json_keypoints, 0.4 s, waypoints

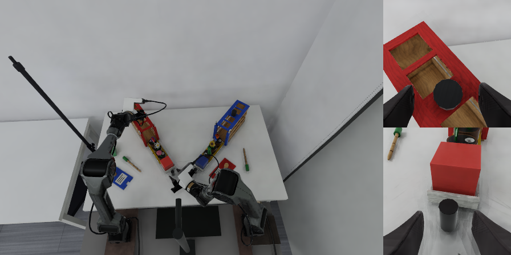R 238 52 30, 65 63 -41, 69 -72 0, 46. L 537 250 170, 71 -5 -70, -9 -100 -1, 61. Camera -150 -37 1032, 56 -1 -83, -4 -100 -2
{"right": {"points": [159.8, -23.9, 79.6, 215.5, 75.6, 29.9, 261.0, 28.4, 29.8]}, "left": {"points": [451.4, 256.5, 254.3, 533.2, 209.9, 169.6, 540.1, 290.5, 170.6]}}

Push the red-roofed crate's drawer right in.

{"right": {"points": [173.3, -13.1, 72.7, 229.0, 85.8, 22.2, 273.9, 39.3, 22.0]}, "left": {"points": [457.5, 256.1, 247.3, 539.1, 209.6, 162.6, 546.1, 289.0, 163.3]}}
